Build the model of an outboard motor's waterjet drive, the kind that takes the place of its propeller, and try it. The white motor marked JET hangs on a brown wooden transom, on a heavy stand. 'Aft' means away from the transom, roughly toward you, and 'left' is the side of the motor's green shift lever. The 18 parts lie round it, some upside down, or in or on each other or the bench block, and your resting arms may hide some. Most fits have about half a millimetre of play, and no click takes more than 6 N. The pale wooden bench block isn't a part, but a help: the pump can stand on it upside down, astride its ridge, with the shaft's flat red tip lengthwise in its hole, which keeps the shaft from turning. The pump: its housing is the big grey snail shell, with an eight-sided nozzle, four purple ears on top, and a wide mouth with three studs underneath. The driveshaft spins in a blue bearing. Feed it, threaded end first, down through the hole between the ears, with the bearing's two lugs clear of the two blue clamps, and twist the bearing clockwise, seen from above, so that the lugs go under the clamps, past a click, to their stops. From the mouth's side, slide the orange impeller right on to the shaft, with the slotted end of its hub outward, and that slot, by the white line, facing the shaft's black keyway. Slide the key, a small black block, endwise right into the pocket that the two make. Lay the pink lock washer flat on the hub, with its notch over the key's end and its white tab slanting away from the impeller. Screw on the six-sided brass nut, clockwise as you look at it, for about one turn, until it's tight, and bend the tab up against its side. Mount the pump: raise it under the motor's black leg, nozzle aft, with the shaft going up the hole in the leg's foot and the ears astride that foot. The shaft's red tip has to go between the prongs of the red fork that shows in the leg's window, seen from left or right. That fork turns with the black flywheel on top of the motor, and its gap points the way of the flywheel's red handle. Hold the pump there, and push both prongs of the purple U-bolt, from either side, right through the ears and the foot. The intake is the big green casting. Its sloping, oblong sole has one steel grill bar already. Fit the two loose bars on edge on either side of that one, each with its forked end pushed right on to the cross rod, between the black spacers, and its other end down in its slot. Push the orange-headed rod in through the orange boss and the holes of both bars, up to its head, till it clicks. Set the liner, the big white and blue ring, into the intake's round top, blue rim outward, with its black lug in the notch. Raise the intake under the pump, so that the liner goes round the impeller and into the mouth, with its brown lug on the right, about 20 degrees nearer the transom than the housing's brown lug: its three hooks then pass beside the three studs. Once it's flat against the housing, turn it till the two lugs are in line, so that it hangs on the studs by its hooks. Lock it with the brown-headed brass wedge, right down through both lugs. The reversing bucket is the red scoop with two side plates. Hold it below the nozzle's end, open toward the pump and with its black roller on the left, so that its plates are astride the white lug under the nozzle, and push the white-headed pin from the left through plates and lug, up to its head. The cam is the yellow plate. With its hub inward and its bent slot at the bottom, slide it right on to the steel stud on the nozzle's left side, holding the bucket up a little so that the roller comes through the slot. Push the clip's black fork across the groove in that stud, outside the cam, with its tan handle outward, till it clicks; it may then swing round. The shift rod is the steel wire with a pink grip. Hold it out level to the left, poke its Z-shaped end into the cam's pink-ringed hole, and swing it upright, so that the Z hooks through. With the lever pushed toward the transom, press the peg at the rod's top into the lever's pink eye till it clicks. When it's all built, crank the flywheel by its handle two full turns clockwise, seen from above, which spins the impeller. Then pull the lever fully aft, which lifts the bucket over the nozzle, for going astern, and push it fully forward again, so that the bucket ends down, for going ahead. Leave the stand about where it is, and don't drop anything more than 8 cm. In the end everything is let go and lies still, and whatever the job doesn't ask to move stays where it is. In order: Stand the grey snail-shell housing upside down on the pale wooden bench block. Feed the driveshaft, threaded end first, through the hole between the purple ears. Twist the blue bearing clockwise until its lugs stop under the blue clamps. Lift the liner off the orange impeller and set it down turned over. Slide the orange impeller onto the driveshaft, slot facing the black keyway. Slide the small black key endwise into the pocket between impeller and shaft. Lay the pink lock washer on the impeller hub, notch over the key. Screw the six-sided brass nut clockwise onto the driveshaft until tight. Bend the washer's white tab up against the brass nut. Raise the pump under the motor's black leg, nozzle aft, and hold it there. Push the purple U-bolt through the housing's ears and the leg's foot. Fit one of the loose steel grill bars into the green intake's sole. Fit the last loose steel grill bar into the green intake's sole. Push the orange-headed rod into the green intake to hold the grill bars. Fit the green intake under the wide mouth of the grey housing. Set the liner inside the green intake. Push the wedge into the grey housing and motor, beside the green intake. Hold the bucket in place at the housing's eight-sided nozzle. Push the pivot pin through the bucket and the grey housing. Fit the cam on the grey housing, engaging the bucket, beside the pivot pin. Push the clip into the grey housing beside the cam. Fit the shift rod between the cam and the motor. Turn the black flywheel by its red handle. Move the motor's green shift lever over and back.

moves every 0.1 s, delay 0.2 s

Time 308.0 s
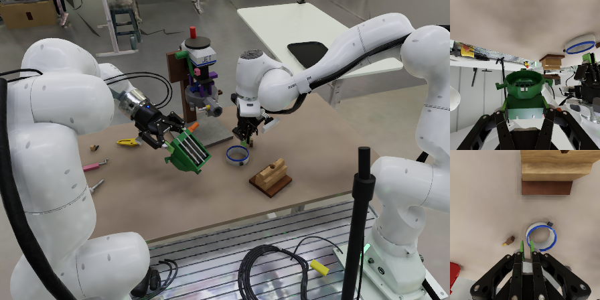C542 R515701483499600500431499428017e621593442 L465667441577539450554500584073e418585371

Re502503504
hold
hold
R499498500
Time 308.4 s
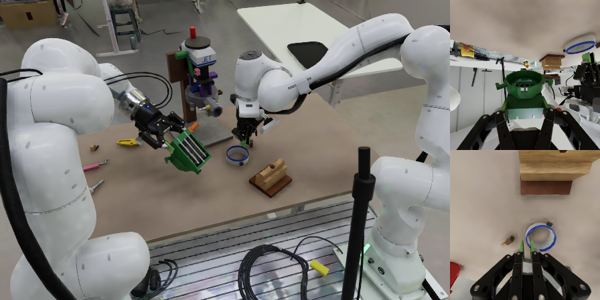C542 R515701483500600500431500428017e621593442 L465667441577539450554500584073e418585371

hold
hold
hold
hold
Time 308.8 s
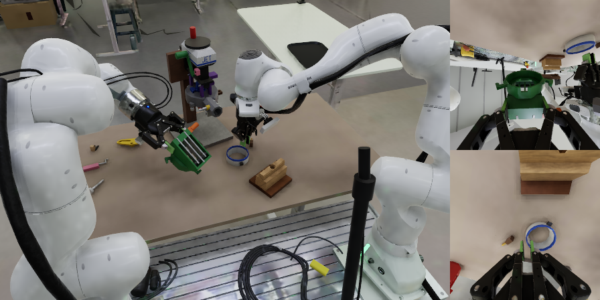C542 R515701483500600500431500428017e621593442 L465667441577539450554500584073e418585371

R500502500
R500504500
R500508500
R499510499e503509511
R499510499e505511513
R499506500
R500503501
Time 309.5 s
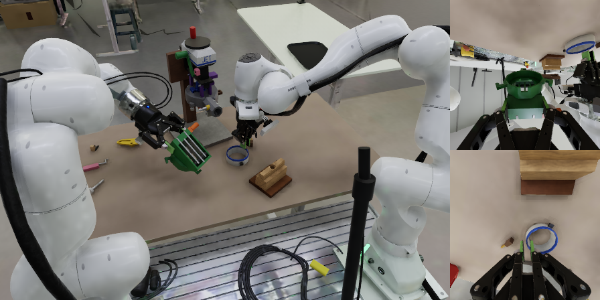C542 R515704482500600500431500428017e621594444 L465667441577539450554500584073e418585371

R500504500
R500506499
R500506500
R498504500e504507508
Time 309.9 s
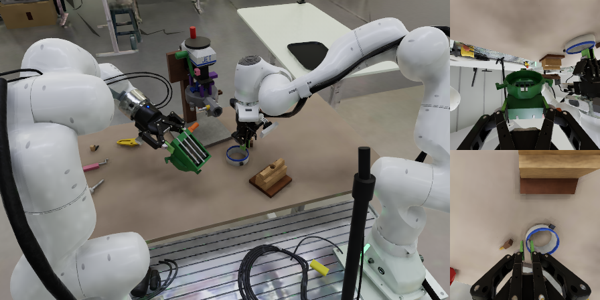C542 R515706483500600500431500428017e622597447 L465667441577539450554500584073e418585371

R499502500e504507507
hold
R501499500500500500483
R500499499500500500483
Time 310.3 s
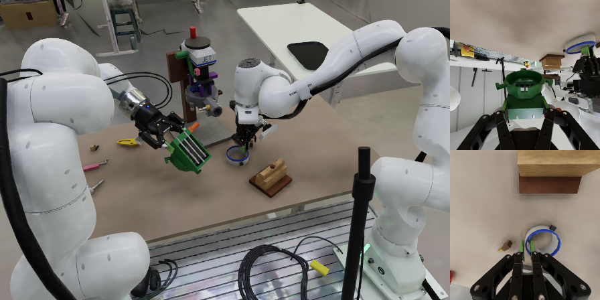C542 R515708483500600500431500428017e622598448 L465667441577539450554500584073e418585371

R500499499500500500485
R500499500500500500494
R500499500500500500495
R500499500500500500495
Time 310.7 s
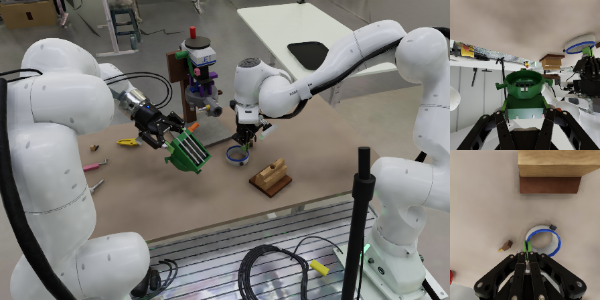C542 R515707483500600500431500428005e622598448 L465667441577539450554500584073e419584371

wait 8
R500497500 L500500496502500501490
R500493500 L499501493505501503490
R503481495499500500495 L498501485510503507490
R506473489497501500495 L498501481512504509490
R510469483496501500495e519494492 L499500480512503509490
R511472480495501500495e521497495 L499501483511503507490
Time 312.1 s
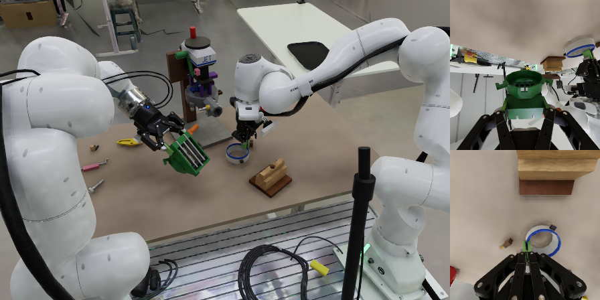C542 R515702481500600499430499428005e624597447 L465667437573548452556496582073e421582364

R510475479495501501495 L498502487510503507490
R507473480495501501495 L499502488509503507490
R504471479494501500495 L500501489510503507490
R504469480494501500495 L500501488510503507490
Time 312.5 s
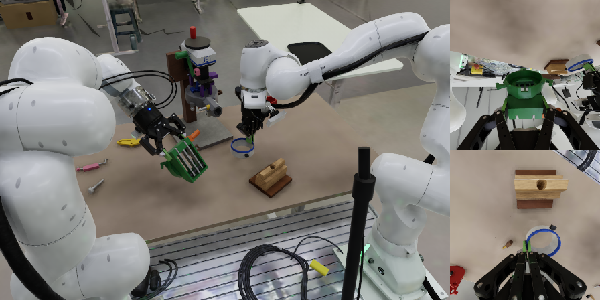C542 R519690474500600492429494429005e631595444 L464667431565563458561490579073e426577350

R502481490496501501495e510506505 L500501493506502504490
R499481491496501501495e507507508 L500501494506502504490
R495476489494501500495 L499502495508503505490
R493465486493501500495 L501500491511503508490
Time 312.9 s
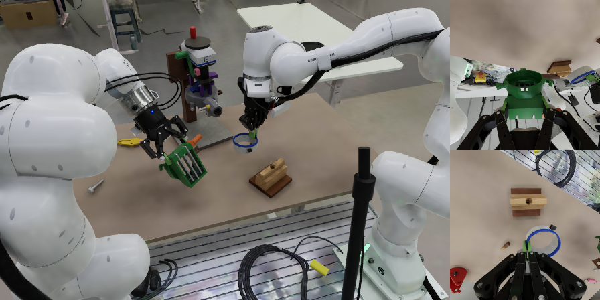C542 R520680467499599485429489431005e635594442 L465667427559573464564486576073e430576338

R489465489494502500495 L502499489511503508490
R487469493494502500495 L501501493510502507490
R484469495494501500495 L501501494509503507490
R490481497496501500495 L501500497506502504490
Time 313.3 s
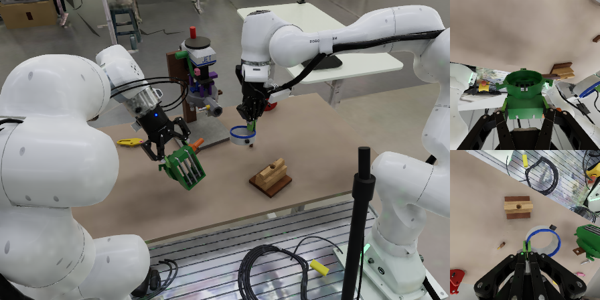C542 R517667462498597476427482433005e634595444 L465667423549583473568482571073e433577327

R488483500496501500495 L501499496507502505490
R483480501495502500495 L501500497509503506490
R479473501494501500495 L503500494511503507490
R483479501496501499495e477506508 L505499493512503508490
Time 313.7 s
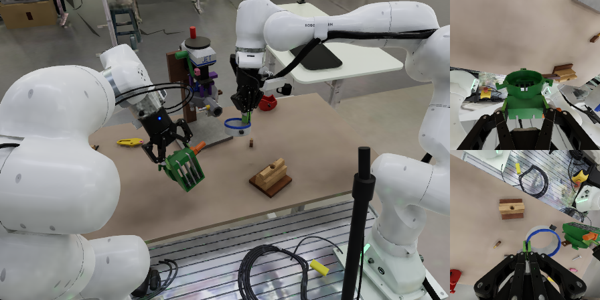C542 R512658461497595470427478436005e629595445 L466667422542589480572481567073e435579319

R487486503497501499495 L504500496514504509490
R492493503 L508499497515505511490
R497499502 L508499497515504511490
R500502501 L508499499515504511490
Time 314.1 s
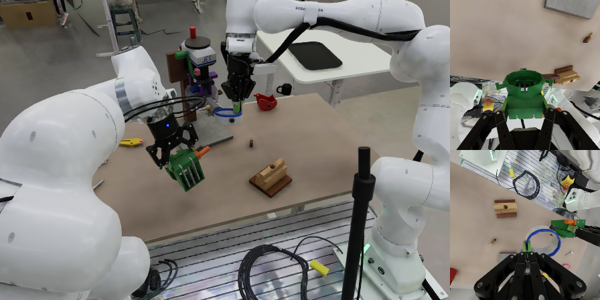C542 R506649461497594465426474438005e621597447 L468667420530595495578479559073e438583305

R500502502 L509499500516504510490
R499501501 L510498502516504510490
L510499504515504510490
L511498506515504510490
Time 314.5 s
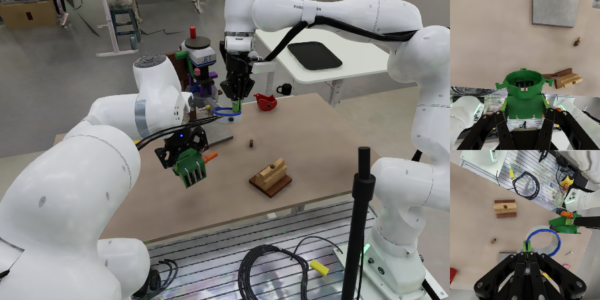C542 R506649461498593464426475438005e620597447 L472667419515598515585480549073e440590292

R499501501 L512497507515504510490
R499502501 L513497507516504510490
L514497508516504511490
L515497510516504511490
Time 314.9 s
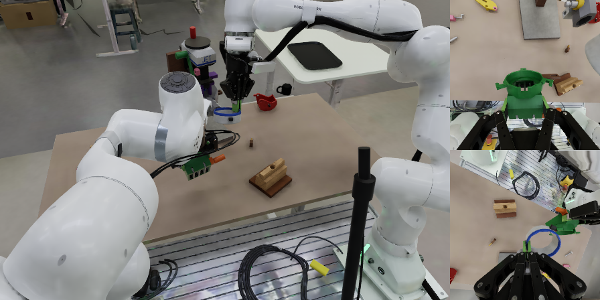C542 R505649461498593464426475438005e620597447 L476667421502594535590483540073e443597283

L515497512515504510490
L516496515515504510490
L517496516516504510490
L519496516516504511490
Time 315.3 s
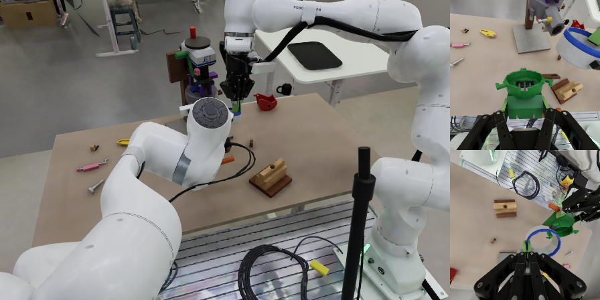C542 R505649461498593464426475438005e620597447 L482666425491583555594490532073e447603278

L520496517516505511490
L521496519515505510490
L520495519514504508490
L514495513510502506490
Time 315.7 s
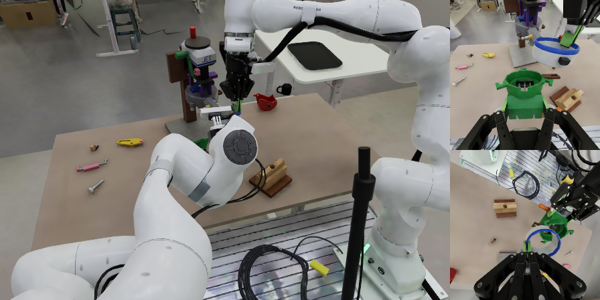C542 R505650461498593464426475438005e620597447 L489666432483567572597499524073e456610277

L513495510508502505490
L513495509507503504490
L512496510506503504490
L509496509505502503490
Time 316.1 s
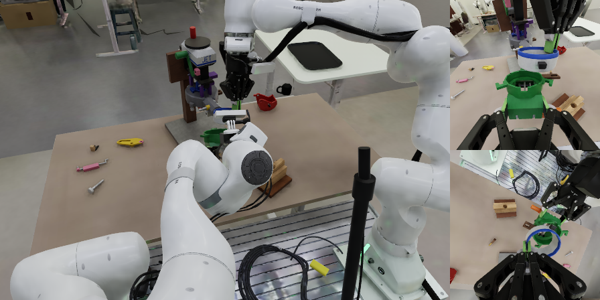C542 R505650461498593465426475438005e620597447 L494665437480555581598505521073e465616277

L510496506505502503490
L508496503504501502490
L507497503503501502490
L508495505503502502490
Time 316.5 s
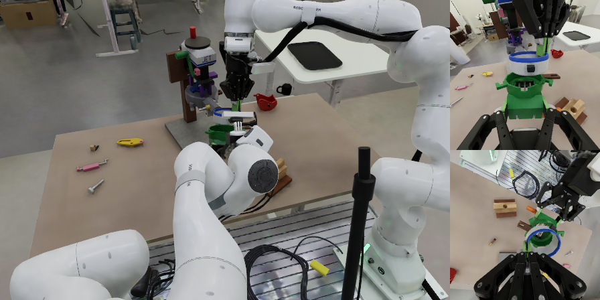C542 R505650461498593465426475438005e620597447 L496665440479549585598508520073e470620278

L509496506504502502490
L507496505503501501490
L505497501
L504496500
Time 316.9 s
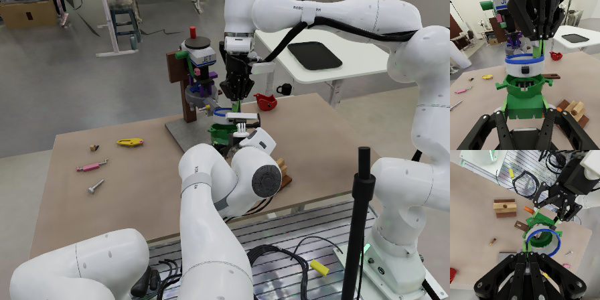C542 R505650461498593465426475438005e620597447 L498665442478545586598510519073e473623278

L503497499
L504496499
L504496499
L504497499
L504497499
L503497499
L503497499
L504497499
L504497499
L504497499
L504497499
L504497499
R500501500 L502497500
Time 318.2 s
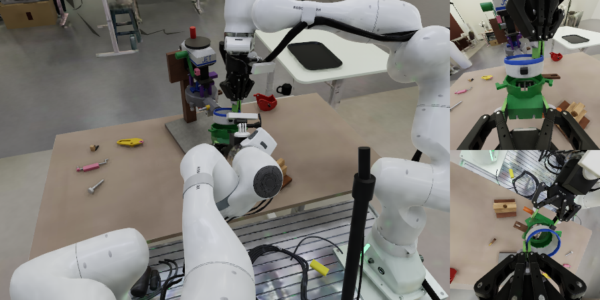C542 R505650461498593465426475438005e620597447 L498665442478545587598510520073e473623279

R499503499499500501495
R499505498
R499507497499501502495
R500507497
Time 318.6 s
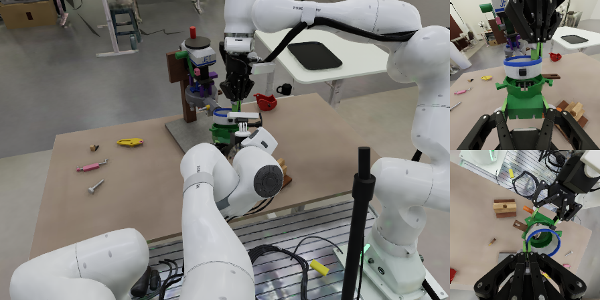C542 R505650461497593464426474438005e620598448 L499664442479545587598510519073e473623279

R500505497
R500503497
hold
hold
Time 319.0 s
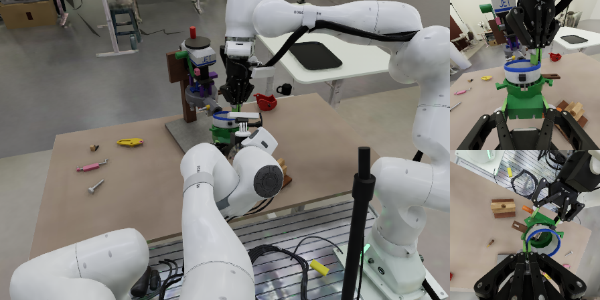C542 R505653460496593463426473439005e621598448 L499664442479545587598510519073e473623279

hold
hold
hold
R501500499
R502501498
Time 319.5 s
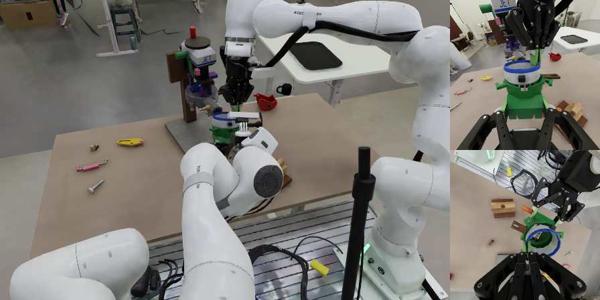C542 R505653460496593464426473439005e621598448 L499664442479545587598510519073e473623279

R503501498
R502503498
R501503498
R500505497
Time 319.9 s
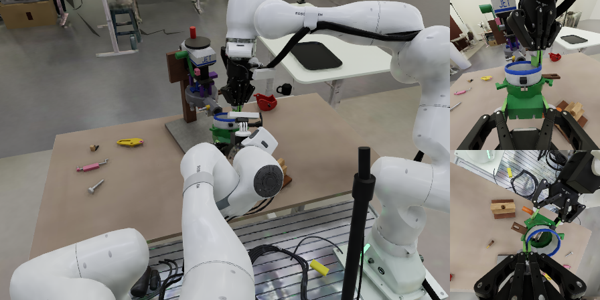C542 R506653459496593464426473439005e622598448 L499664442479545587598510519073e473623279

R500506497
R500507497
R500507497
R500505498
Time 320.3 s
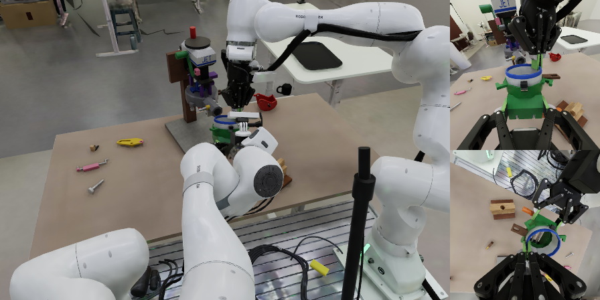C542 R506655458496593463426473439005e623598448 L499664442479545587598510519073e473623279

R500504499
R500503499
R500502499
hold
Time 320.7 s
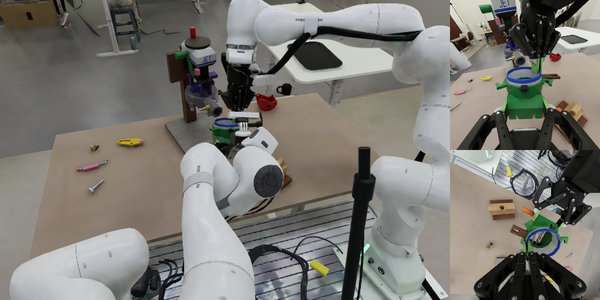C542 R506657458496593463426472439005e624598448 L499664442479545587598510519073e473623279

hold
hold
R500500500500501500514
R500500500500501500508
R500500500500500500507
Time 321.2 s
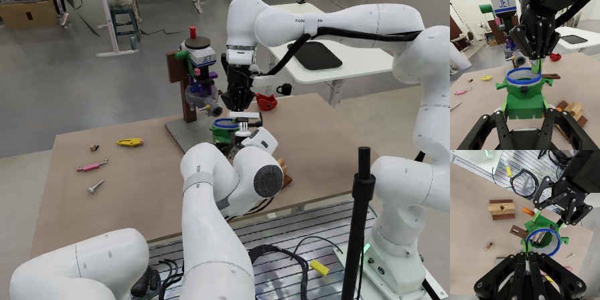C542 R506657457496593463425473439005e624598448 L499664442479545587598510519073e473623279

hold
hold
hold
hold
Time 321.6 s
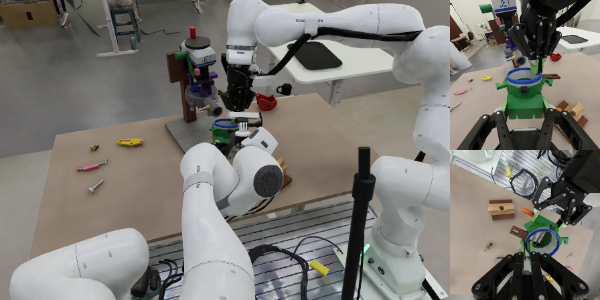C542 R506657457495593463425473440012e624598448 L499664442479545587598510519073e473623279

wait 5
R500496502
R501492503
R502486506500501500500
R502484507499502500500
R502487505
